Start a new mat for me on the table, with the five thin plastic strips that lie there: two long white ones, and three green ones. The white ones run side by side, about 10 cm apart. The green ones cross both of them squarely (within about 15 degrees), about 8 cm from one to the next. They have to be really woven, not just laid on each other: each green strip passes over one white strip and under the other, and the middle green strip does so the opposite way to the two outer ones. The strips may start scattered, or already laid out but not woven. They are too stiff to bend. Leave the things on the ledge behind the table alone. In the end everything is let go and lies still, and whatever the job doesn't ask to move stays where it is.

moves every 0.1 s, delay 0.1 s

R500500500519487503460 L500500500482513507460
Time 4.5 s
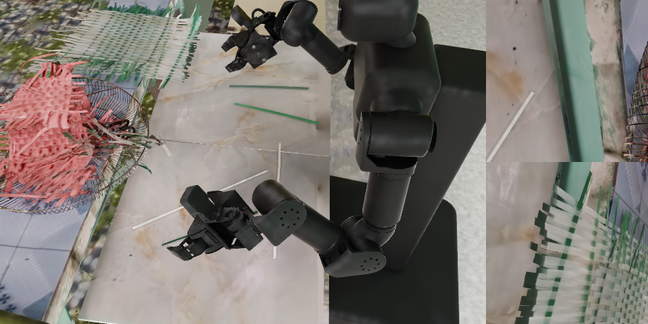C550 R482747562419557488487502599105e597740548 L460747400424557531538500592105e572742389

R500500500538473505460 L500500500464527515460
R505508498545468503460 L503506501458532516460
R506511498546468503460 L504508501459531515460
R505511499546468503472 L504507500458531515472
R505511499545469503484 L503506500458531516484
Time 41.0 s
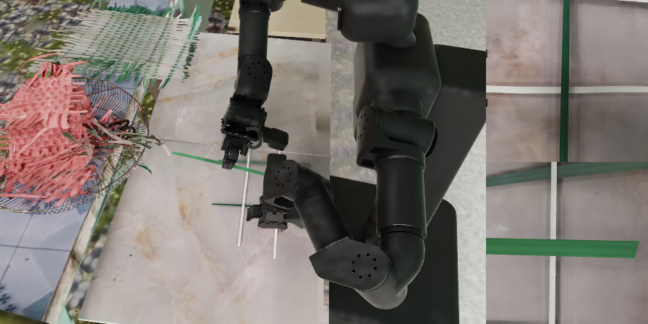C550 R491758461475597503490500400011e521665534 L523768415503597526600500491032e561686339

R498505495e500519502 L501503488498500501500
R501510497 L501504489
R501510499 L503504490498500500500
R500508500 L503504491
R500508500e501515503 L502504492
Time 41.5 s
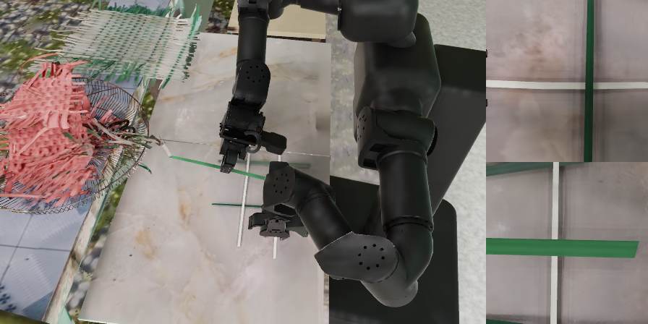C550 R490760460474597503490500400011e521670534 L524769410502597523600501491032e562679337

R499507500e501518504 L502503492498500500500
R501508498 L502503492
R501507498 L502503494
R500505499 L502503495
R499503499e501509502 L501502497
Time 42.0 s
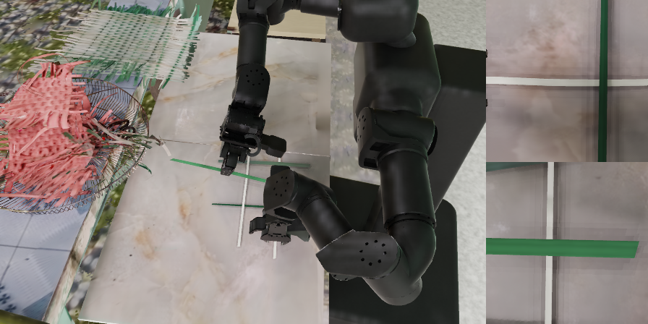C550 R490763460475597503490500400010e521675535 L524770407501598522600501491032e563676337

R499502500e501508503 L501501498
hold
hold
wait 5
L500503500
L500505500
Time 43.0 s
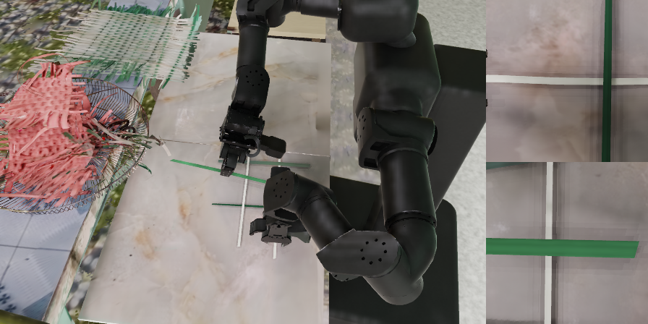C550 R490764460475597503490500400010e521677535 L524771406502598521600500491032e563675337

L500507501
L500505501
L501505501500500499489
L500506501500501500489
L501507501500500500492
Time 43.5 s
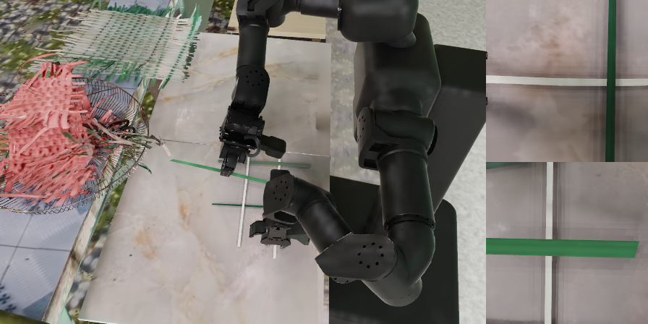C550 R490764460475597503490500400010e521677535 L524773406502598521600500491026e563677337

L501505501
L500503500
L500503500
L500504501
L500504501
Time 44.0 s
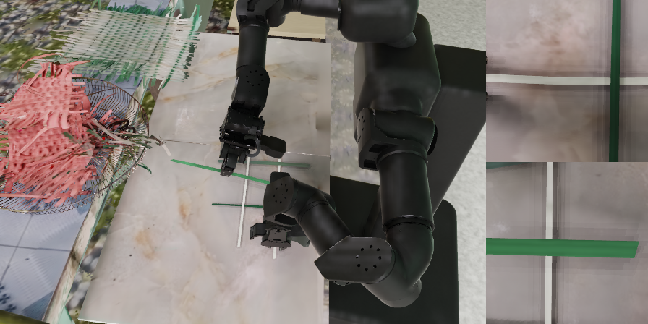C550 R490764460475597503490500400010e521677535 L524776406502598521600500491021e563679337

L500504500
L500504501
L500500500
hold
L500499500
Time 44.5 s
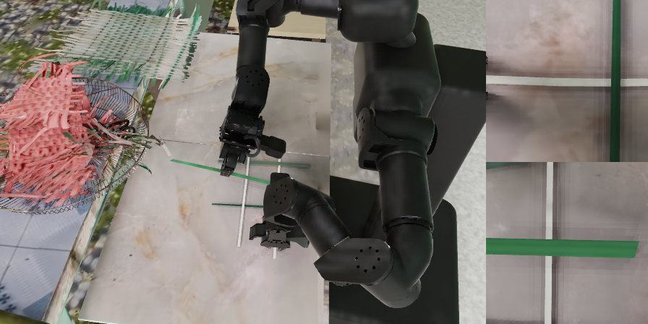C550 R490764460475597503490500400010e521677535 L524776406501598521600501491021e563680337

hold
L500499500500500500480
L499499500500500500480
L500500500500500500489
hold
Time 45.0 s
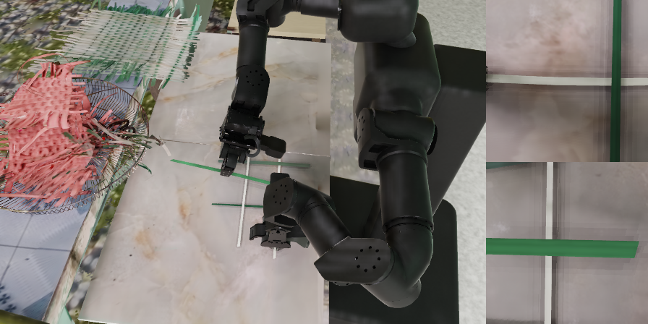C550 R490764460475597503490500400010e521677535 L524776406502598521600500491005e563680337

hold
hold
L499495500
L499491500
L499488500
L499487500
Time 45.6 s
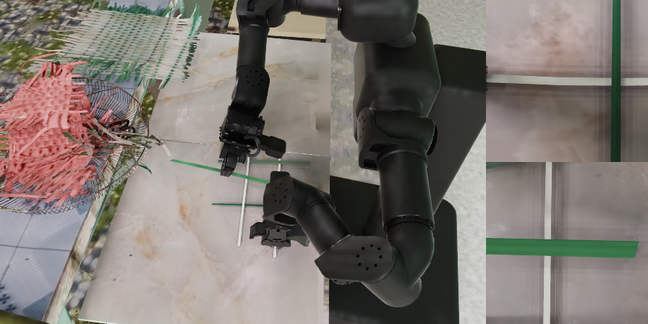C550 R490764460475597503490500400010e521677535 L525774406502598521600500491005e563678337

L498492500
L498497500
hold
hold
R505502500500500502490
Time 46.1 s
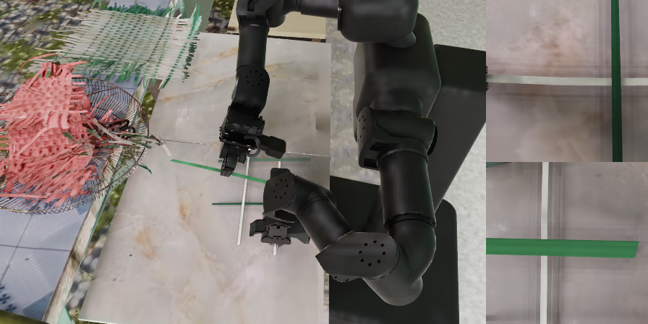C550 R490764460475597503490500400010e521677535 L524772406502598521600500491005e563676337

R509504500500500504490
R521509499501500500490
R528512499501500497490
R533512497500499495490e504519505
R537512496499499494490e505521506
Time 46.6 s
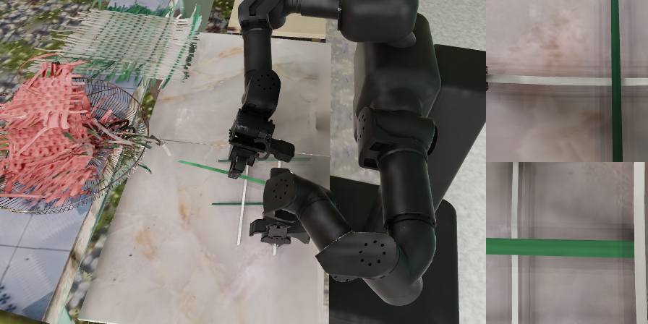C550 R497766459473596503489500401010e522680536 L524771406502598521600500491005e563676337

R539510495498500493490
R539509495499499493490
R536508496499499493490
R535508497500500493490
R525508499500500494490 L500503500
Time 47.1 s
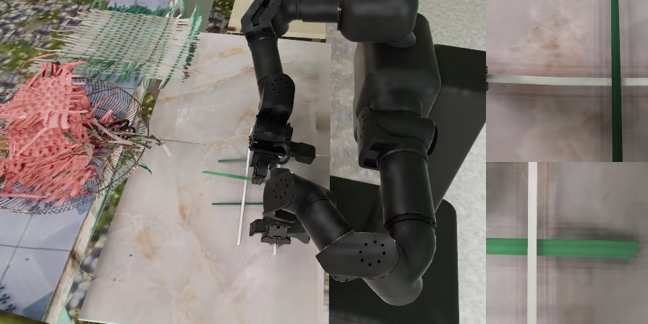C550 R514771458484599501490500401010e523687537 L524771406502598521600500491005e563676337

R517508498500499494490e505516503 L500506500
R508506499500500495490e505515504 L501508500
R502505499499501496490 L502508501
R500503500499500498522 L502505501500500500527
R500501500500500499522 L502503500500500500527
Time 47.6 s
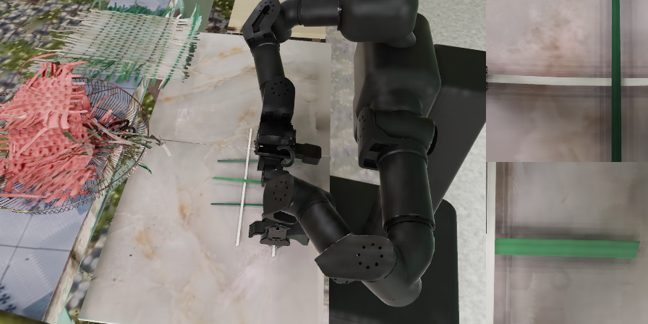C550 R520774457492600501490500400012e525692538 L524774406501598521600501491008e563678337

R500500500500500500517 L501502500500500500521
R500500500500500500505 L501501500500500500507
hold
hold
hold
